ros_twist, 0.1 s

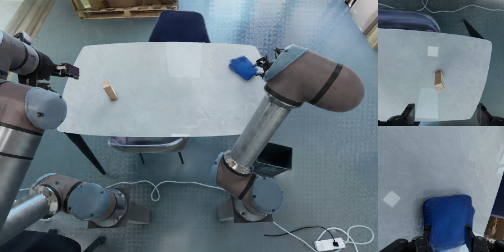R 698 -440 76, 56 44 -70, 55 44 71, 49. L 375 376 423, 46 3 -89, -1 100 3, 88. Camera -98 -30 958, 45 -2 -89, -3 -100 0

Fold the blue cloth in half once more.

right_twist: {linear: {x: 0.000, y: 0.000, z: 0.000}, angular: {x: 0.00, y: 0.00, z: 0.00}}
right_gripper: {position: 0.049}
left_twist: {linear: {x: 0.000, y: 0.000, z: 0.000}, angular: {x: 0.00, y: 0.00, z: 0.00}}
left_gripper: {position: 0.088}
